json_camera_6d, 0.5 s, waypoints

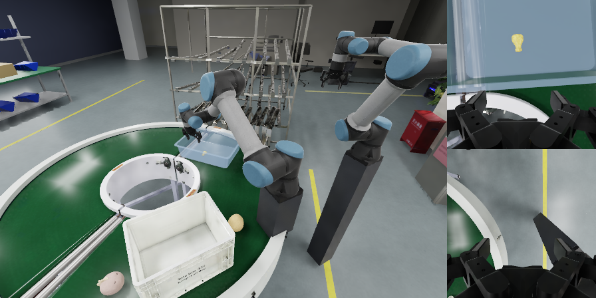R 663 -380 1290, -1 83 56, 96 17 -23, 85. L -214 -63 1510, 11 69 72, 89 25 -38, 85. Camera 991, 0 -84 -55
{"right": {"position": [0.663, -0.380, 1.290], "rotation": [0.288, -0.532, 0.796, 0.958, 0.169, -0.233], "gripper": 0.085}, "left": {"position": [-0.214, -0.063, 1.510], "rotation": [0.443, -0.683, 0.581, 0.890, 0.254, -0.380], "gripper": 0.085}}

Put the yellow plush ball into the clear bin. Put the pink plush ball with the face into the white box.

{"right": {"position": [0.521, -0.291, 1.290], "rotation": [0.289, -0.467, 0.836, 0.957, 0.128, -0.260], "gripper": 0.085}, "left": {"position": [-0.290, 0.007, 1.346], "rotation": [0.561, -0.624, 0.545, 0.820, 0.324, -0.472], "gripper": 0.085}}
